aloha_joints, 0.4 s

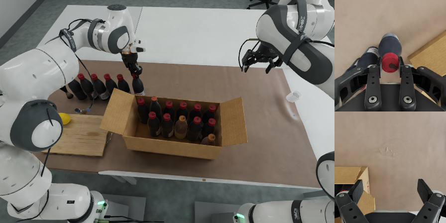R joints 3 -2 3 -95 -1 94 9, 550 -347 332, 0 -1 -100, -4 -100 1, 88. L joints 0 15 -23 -91 5 105 21, 609 224 214, -2 -1 -100, -66 -75 2, 32. Camera -7 -3 871, 52 5 -85, 7 -100 -1
[0.003, 0.263, -0.408, -1.590, 0.084, 1.833, 0.359, 0.36, 0.045, -0.032, 0.055, -1.658, -0.012, 1.641, 0.159, 1.00]

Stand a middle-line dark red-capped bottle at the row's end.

[0.012, 0.261, -0.397, -1.626, 0.104, 1.879, 0.362, 0.00, 0.045, -0.032, 0.055, -1.658, -0.012, 1.641, 0.159, 1.00]
